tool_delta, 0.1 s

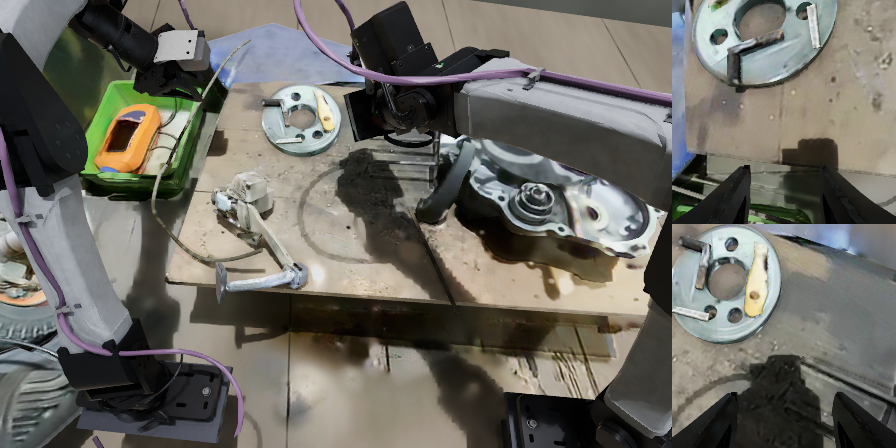R 37 457 447, -21 74 64, 95 0 31, 48. L -264 467 530, 49 86 16, -5 21 -98, 34. Camera 618, -4 88 47, 100 4 0

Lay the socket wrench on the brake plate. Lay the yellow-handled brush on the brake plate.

R485512475499497500501 L502505500498500500501
